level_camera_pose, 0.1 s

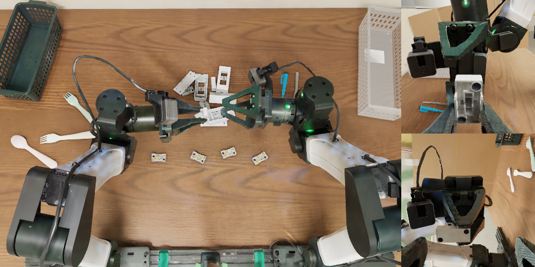R 62 674 295, -100 2 5, 2 99 13, 72. L 6 670 276, 100 -1 7, 7 14 -99, 20. Camera 899, 1 94 33, 100 -1 0
R515668324400502505502599513072 L502668319600499507507514401020

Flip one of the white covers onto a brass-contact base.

R515669325400502504502600509072 L502671319600500506506510401014
